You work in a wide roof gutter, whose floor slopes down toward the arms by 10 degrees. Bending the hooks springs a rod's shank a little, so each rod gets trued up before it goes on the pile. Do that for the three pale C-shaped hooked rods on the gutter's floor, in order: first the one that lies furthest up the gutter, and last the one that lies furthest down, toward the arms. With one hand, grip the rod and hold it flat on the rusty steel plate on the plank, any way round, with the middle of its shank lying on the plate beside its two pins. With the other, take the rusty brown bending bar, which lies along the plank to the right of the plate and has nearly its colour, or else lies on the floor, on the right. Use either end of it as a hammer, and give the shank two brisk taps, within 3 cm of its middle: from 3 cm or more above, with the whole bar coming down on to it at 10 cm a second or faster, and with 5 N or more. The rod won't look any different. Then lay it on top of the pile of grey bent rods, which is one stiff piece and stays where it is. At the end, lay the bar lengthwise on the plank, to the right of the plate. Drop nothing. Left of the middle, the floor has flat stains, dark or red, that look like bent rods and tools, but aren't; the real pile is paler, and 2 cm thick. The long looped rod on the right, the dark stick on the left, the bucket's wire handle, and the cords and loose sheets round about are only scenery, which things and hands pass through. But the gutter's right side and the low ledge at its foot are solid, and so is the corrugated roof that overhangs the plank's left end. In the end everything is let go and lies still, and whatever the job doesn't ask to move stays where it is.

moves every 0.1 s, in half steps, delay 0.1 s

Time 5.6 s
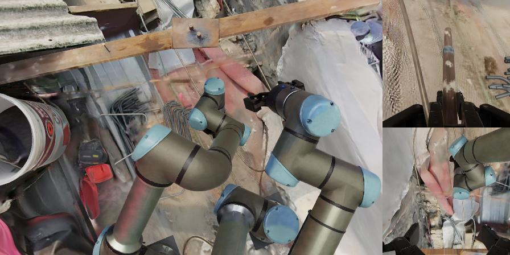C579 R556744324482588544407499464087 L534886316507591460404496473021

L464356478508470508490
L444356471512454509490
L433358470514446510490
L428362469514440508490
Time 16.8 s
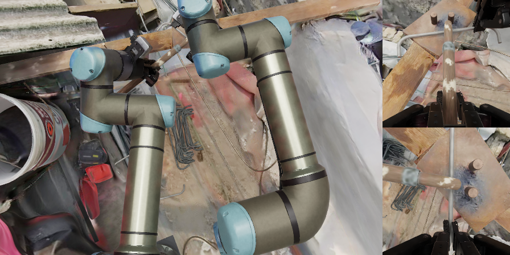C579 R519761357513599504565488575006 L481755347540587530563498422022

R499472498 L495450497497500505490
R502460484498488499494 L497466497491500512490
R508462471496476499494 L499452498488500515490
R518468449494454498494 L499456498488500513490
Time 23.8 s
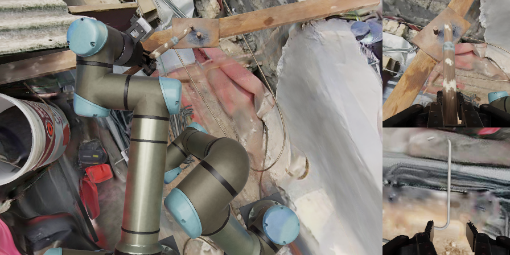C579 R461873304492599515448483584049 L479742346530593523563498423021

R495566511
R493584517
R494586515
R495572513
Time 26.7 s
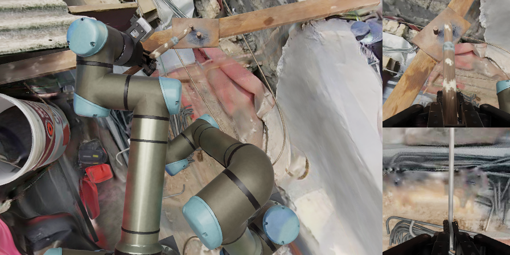C579 R474853312497599513460487591006 L479742346530593523563498423021

R566368534497520497494
R566366534497520497494
R565366536497520497494
R568366534497520495494
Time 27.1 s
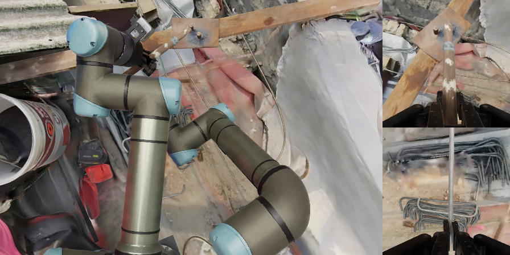C579 R486829318500599510471490595006 L479742346530593523563498423021

R568366534499520496494
R568366532499520496494
R568366534499520498494
R566366534499520496494
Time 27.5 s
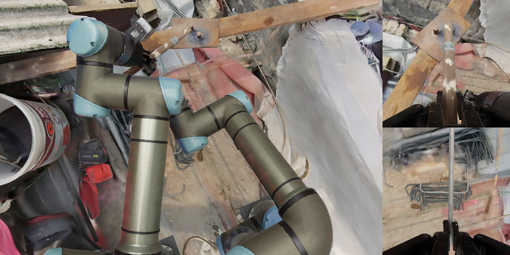C579 R498806323505600508483492598006 L479742346530593523563498423021

R568366534499520496494
R566366532499520496494
R568366532499520496494
R566368532499520496494
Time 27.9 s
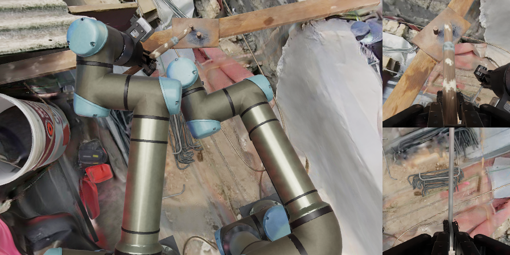C579 R510782329508599507495494600006 L479742346530593523563498423021

R568368534499520496494
R567368536499522496494
R552390545501532496494
R538412553503540497494
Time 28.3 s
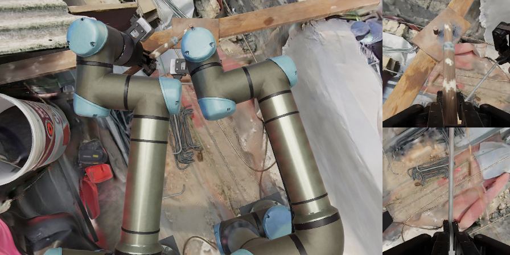C579 R522758336512599505509494599006 L479742346530593523563498423021

R506458570506556500494
R489486580508568502494
R473514580508572502494
R471518573508566502494
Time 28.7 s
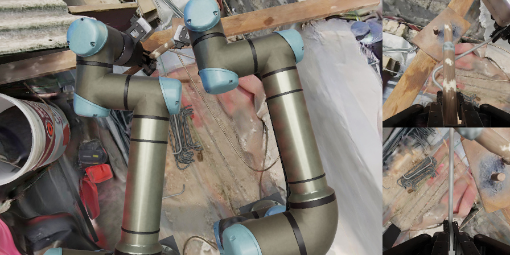C579 R521753349513599504547490588006 L479742346530593523563498423021

R478530552506546502494
R488540538506530502494
R497536518502512501494
R500530508
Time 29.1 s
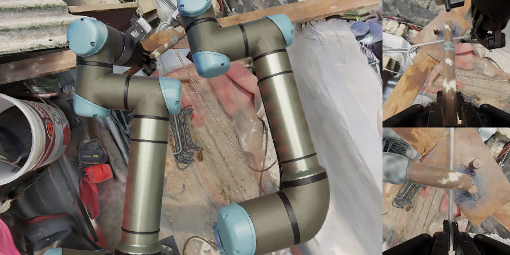C579 R518759357514599504565488575006 L479742346530593523563498423021

R501514502
R502508501
hold
hold
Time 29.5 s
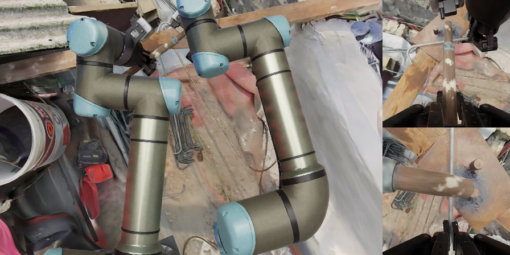C579 R519761357514599504565488575006 L479742346530593523563498423021

L498504499502500499490
L498510499
L504574501
L511634507
L506576502
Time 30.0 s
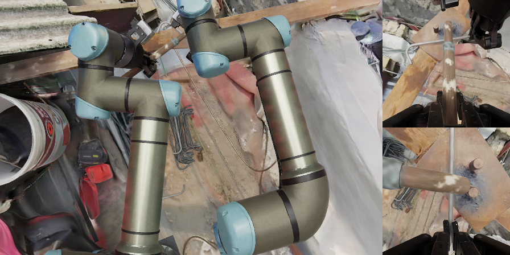C579 R519761357514599504565488575006 L480754346531592524563499423021

L497466497
L491410496
L491438494
L500538500
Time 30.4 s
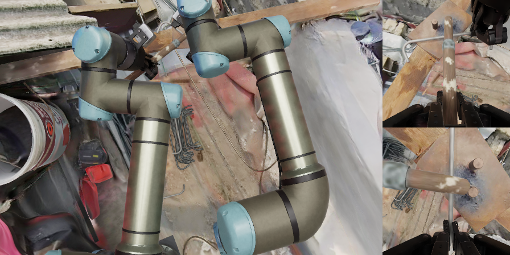C579 R519761357514599504565488575006 L480747346531592524563499423021

L509618506
L506572502
L497462497
R498486499 L491408496498500501490
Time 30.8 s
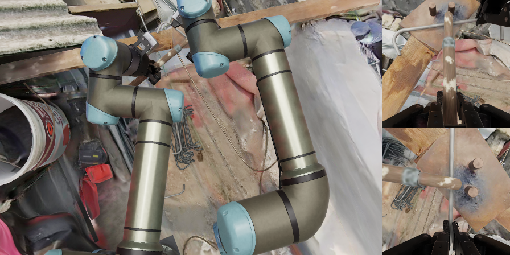C579 R519761357514599504565488575006 L481756346531592524563499423022

R497470497 L491434496495500505490
R500458484498488499494 L493458496494500509490
R505460472496476499494 L495460497493500511490
R518468449494454498494 L497474497496500507490
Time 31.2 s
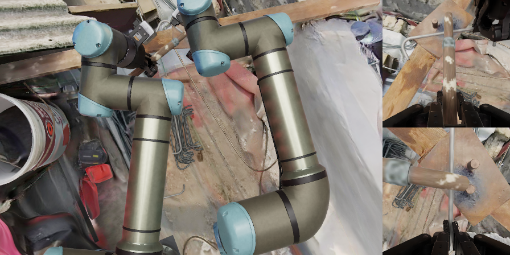C579 R519756355514599503561489579006 L479745345527594521563499423021

R526474434492440498494 L498488499
R531492421492436498494
R529500423492442500494
R516532432496464501494
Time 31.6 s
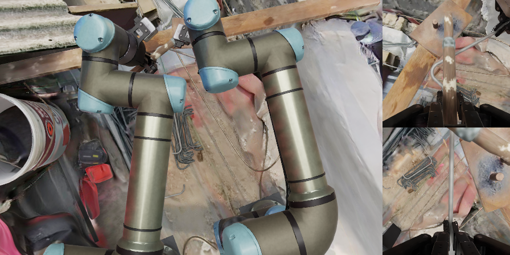C579 R524753342513599504528492596006 L479744345526595520563499423021

R503554441499482504494
R486596451503512505494
R477616455504526507494
R470636457506538508494
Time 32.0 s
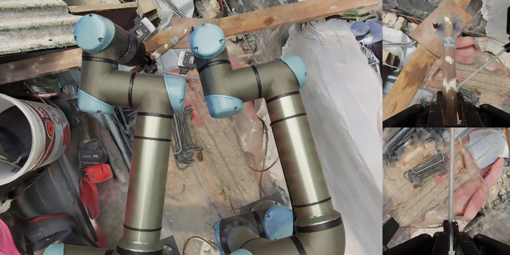C579 R523767332511599505529493596006 L479744345526595520563499423021

R470638457506538510494
R468640456506540510494
R468640456504540509494
R468640456504540509494
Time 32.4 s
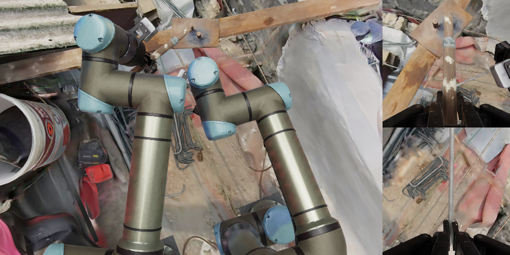C579 R518792325506600506552491585006 L479744345526595520563499423021

R470640457504540509494
R470640457504540509494
R468640456502542509494
R468642456501540511494
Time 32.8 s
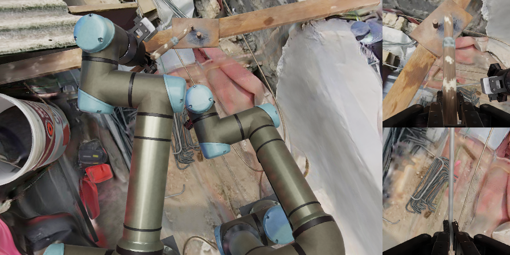C579 R513817317502600508572493569006 L479744345526595520563499423021

R468642456501540511494
R470642455501540511494
R470640457500542508494
R470642455499540510494
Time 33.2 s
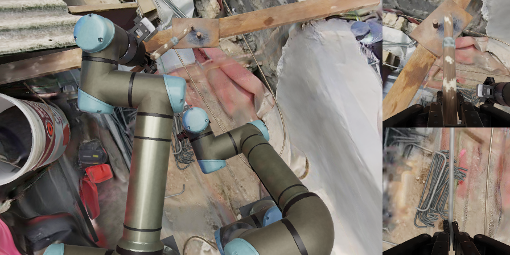C579 R507843310498600509588498548006 L479744345526595520563499423021

R468642456499540510494
R473638462499534510494
R475632469498530508494
R482616481499520504494
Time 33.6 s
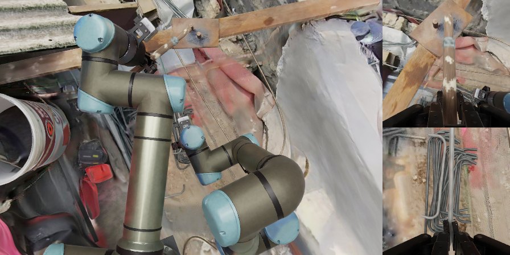C579 R503865304494599510596503529006 L479744345526595520563499423021

R485606488499514502494
R490586497
R493576502
R495554503
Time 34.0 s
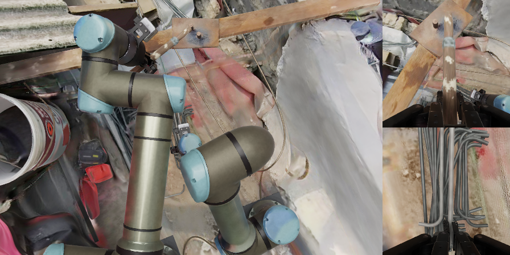C579 R500884302493599511598504521006 L479744345526595520563499423021

R497540503
R498518499
R498508499
hold
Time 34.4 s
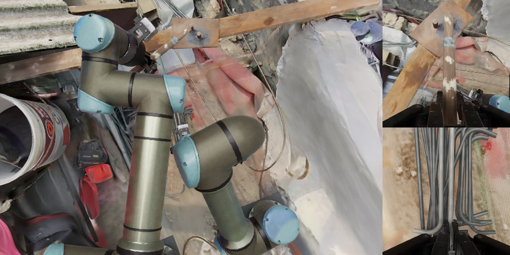C579 R500889303494599511598504521006 L479744345526595520563499423021

hold
R500502500498500499518
R500502500498500499518
R501486498500500500518
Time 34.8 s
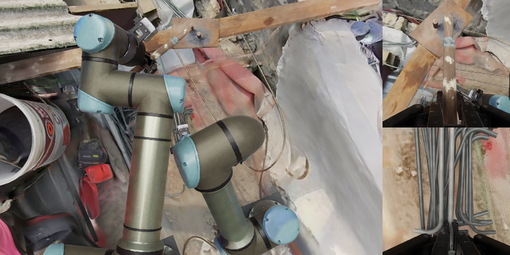C579 R500889303494599510598504521014 L479744345526595520563499423021

R503470497499500502510
R504434491500498500526
R506410485500496500526
R503418474502482499526
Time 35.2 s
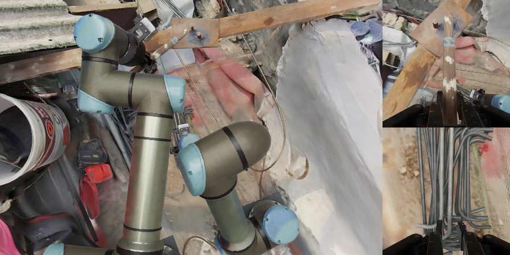C579 R501879301494599510597504522035 L479744345526595520563499423021

R499446465502470499515
R492486444505448495500
R489502433506438493500
R488518420508426492500
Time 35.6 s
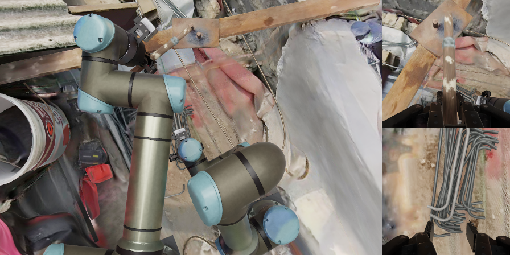C579 R500873293493599511588501547050 L479744345526595520563499423021

R488520418506422491500
R487522414509420490500
R487520416509420490500
R487522414509422490500
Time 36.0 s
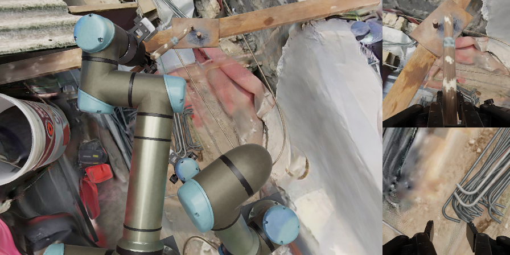C579 R497877278493599513555493583050 L479744345526595520563499423021

R487520416507420489500
R487522414507420487500
R487520416509420488500
R489518423509428490500
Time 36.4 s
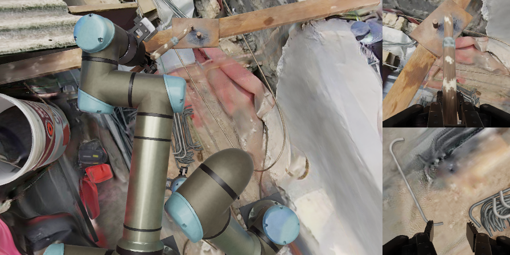C579 R495881263492599514507486599050 L479744345526595520563499423021

R491516431506436491500
R494512453504456493500
R497510466503470495500
R497504487501488498500
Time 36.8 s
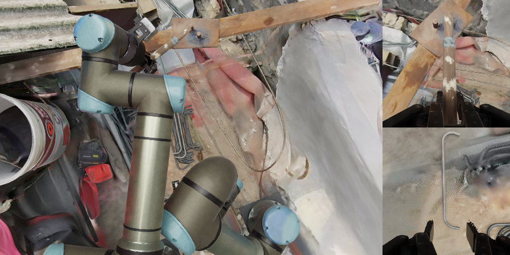C579 R493883253492598516476483596050 L479744345526595520563499423021

R500502494
hold
hold
hold
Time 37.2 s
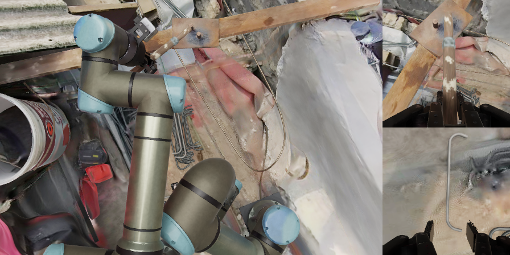C579 R493883252492599515473483595050 L479744345526595520563499423021

R498516501
R495532505
R490566508500502500500
R487586509
R488590507500504500500
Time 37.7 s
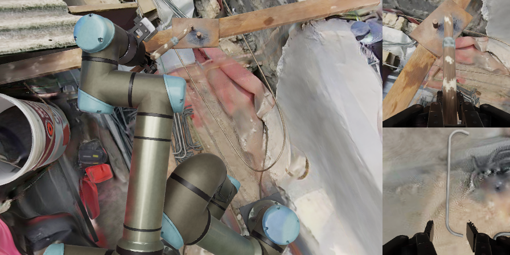C579 R491893253492598515474483595050 L479744345526595520563499423021

R490574506
R495550505
R497534503
R499516502500502500460
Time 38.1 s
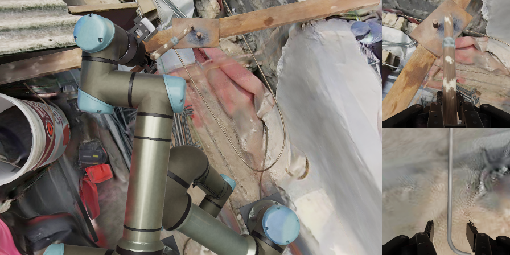C579 R490903254492598515475483595050 L479744345526595520563499423021

R499508502500502500460
R500502500500502500460
R500502500500500500464
R500500500500500500478
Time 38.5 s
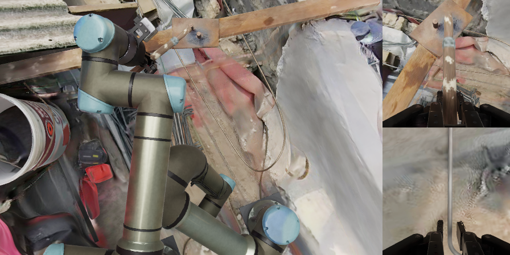C579 R490904255492598515476483596010 L479744345526595520563499423021

R500500500500500500490
R500500500500500500494
R500500500500500500494
R502486499500500500494
R503470497
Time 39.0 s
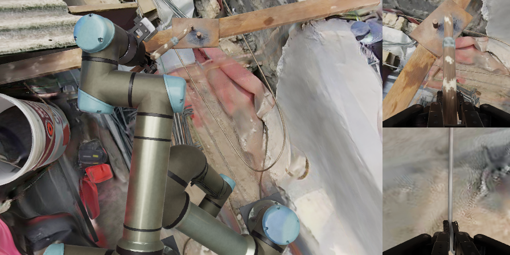C579 R490904254492598515476483596006 L479744345526595520563499423021

R512428503
R518398511499502498494
R534378542
R542380567497506497494
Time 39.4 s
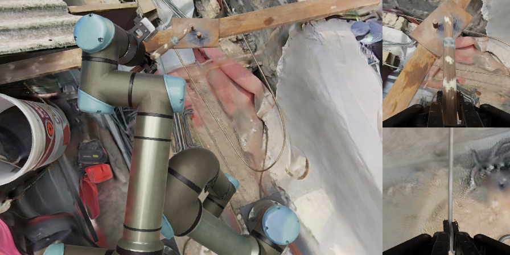C579 R493888256493599515477484596006 L479744345526595520563499423021

R551386590497508497494
R550388592497508497494
R550390594497508495494
R548388591497508495494
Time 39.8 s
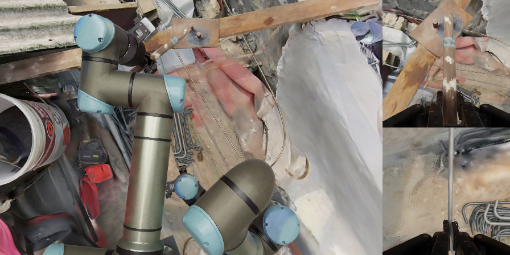C579 R503868273497599513481487597006 L479744345526595520563499423021

R544384592497510495494
R545382590499508498494
R541378589499510498494
R538376584499510496494
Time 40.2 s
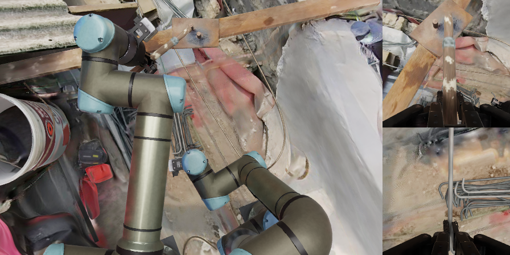C579 R511847289500599511486489598006 L479744345526595520563499423021

R534374583497510495494
R535372579497510495494
R531372578497510497494
R530368576499510496494
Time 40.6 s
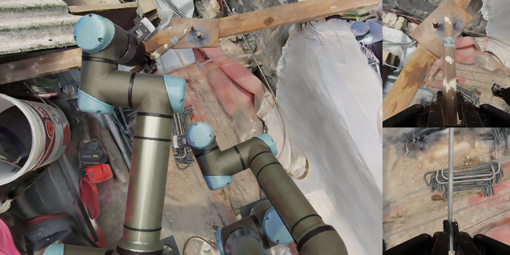C579 R517824303504600509492492599006 L479744345526595520563499423021

R526368573499510496494
R525364571499512496494
R522362568499512496494
R520362567499512496494
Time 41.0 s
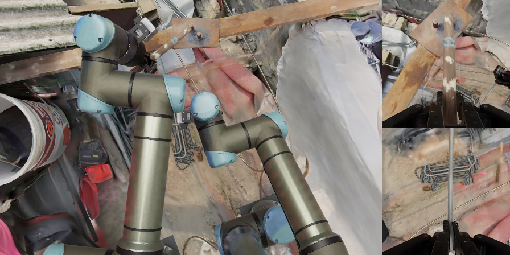C579 R521800316507599508499493600006 L479744345526595520563499423021

R517362562499512496494
R513362561497512497494
R511360559499512496494
R511360561499514496494
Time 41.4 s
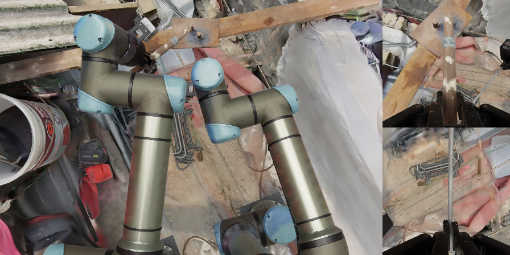C579 R524774327510599506506494600006 L479744345526595520563499423021

R505376567501524496494
R499392576501534498494
R485438587504552499494
R476470593506564502494
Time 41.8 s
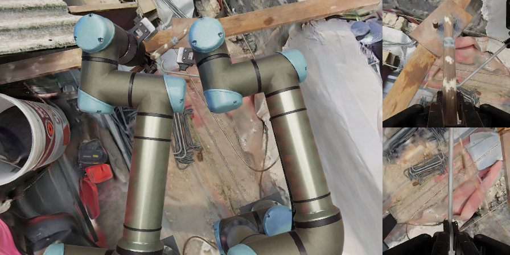C579 R524754340513599504525493596006 L479744345526595520563499423021

R471504587508570502494
R469510579508564502494
R479528555506546502494
R487536540506530502494
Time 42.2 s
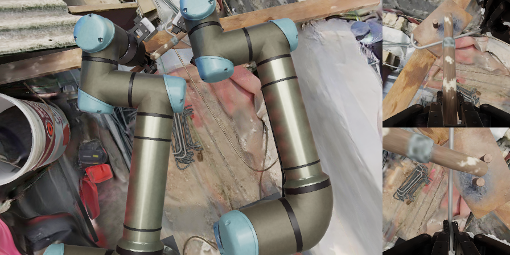C579 R519756355513599504561489578006 L479744345526595520563499423021

R496536515502512501494
R500528508
R502516501
R501508502
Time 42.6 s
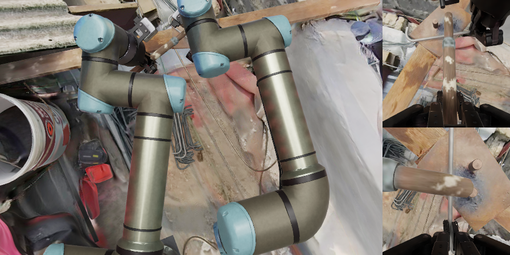C579 R519761357513599504565488575006 L479744345526595520563499423021

hold
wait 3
L499506498
L497512497
L504576501
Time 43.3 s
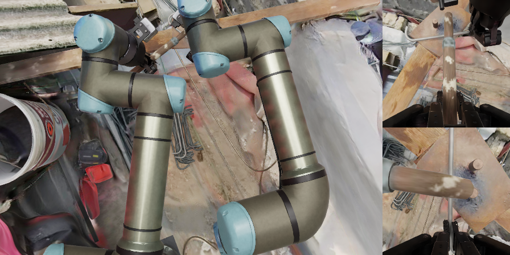C579 R519761357513599504565488575006 L479745345526595520563499423021

L512634509
L509576504
L498468499
L493414496
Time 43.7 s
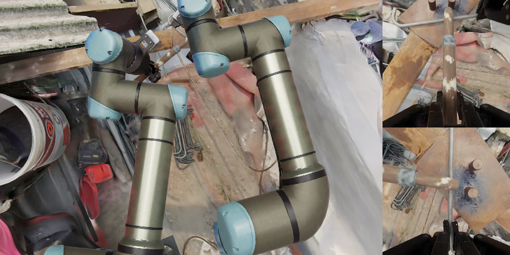C579 R519761357513599504565488575006 L480755346526595520563499423021

L491438494
L504538501
L511618507
L507578504
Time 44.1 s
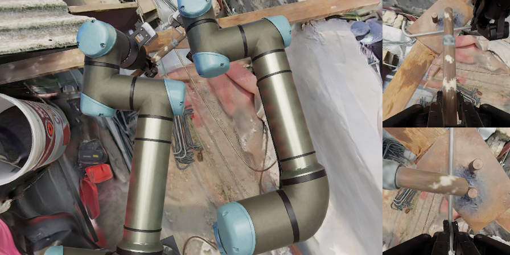C579 R519761357513599504565488575006 L480758345526595520563499423021

L498466499
R499486498 L494418498
R497470495 L497450497
R502460484500488500494 L498476499
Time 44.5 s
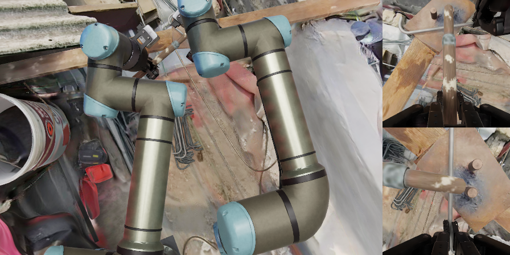C579 R519759357513599504565488575006 L479752345526595520563499423021

R506460470498476499494 L498472499
R518468447494454498494 L498482501
R527472430492442498494 L500494500
R531490421492436498494
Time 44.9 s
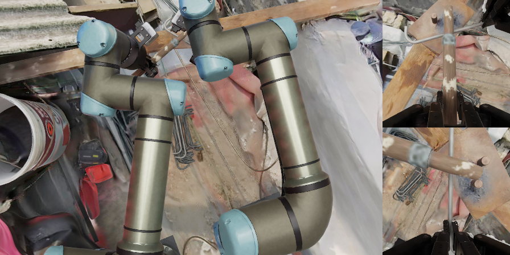C579 R521754351513599504550490586006 L479749345526595520563499423021

R529500421492442498494
R516534430496464501494
R507556436499484504494
R489596446504512507494
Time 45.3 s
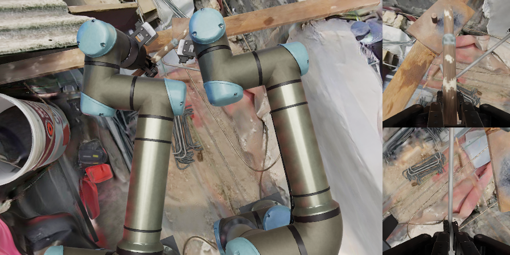C579 R525758336512599504521493597006 L479749345526595520563499423021

R483616448504526507494
R475636452506538508494
R475636452506540508494
R473638452506540510494
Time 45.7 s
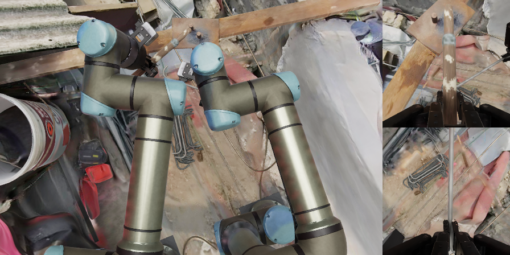C579 R522780328508599506540491591006 L479749345526595520563499423021

R474638450504540509494
R476640450504540509494
R476640450504542509494
R475640452504540509494
